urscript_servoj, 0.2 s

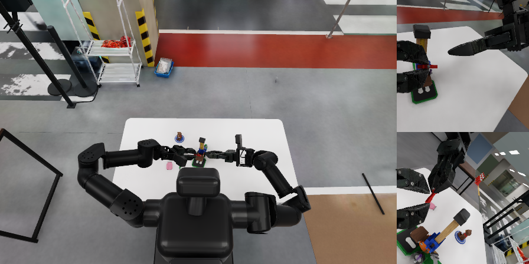R joints -16 -49 22 -110 -78 47 24, 416 -57 204, 24 92 -32, 64 -40 -66, 20. L joints -92 59 -115 -126 13 14 -17, 415 17 193, 29 -69 -66, -69 33 -65, 8. Camera -189 -4 1384, 54 0 -84, 1 -100 1
servoj([-0.2727, -0.8554, 0.3825, -1.9178, -1.3623, 0.8242, 0.4227]) # right
rq_move(201) # right
servoj([-1.6099, 1.0268, -1.9999, -2.2074, 0.2232, 0.2446, -0.2946]) # left
rq_move(233) # left

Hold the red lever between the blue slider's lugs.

servoj([-0.3209, -0.8853, 0.4317, -1.9520, -1.2184, 0.7928, 0.5132]) # right
rq_move(199) # right
servoj([-1.5866, 1.0251, -1.9607, -2.1431, 0.3772, 0.1988, -0.3233]) # left
rq_move(255) # left
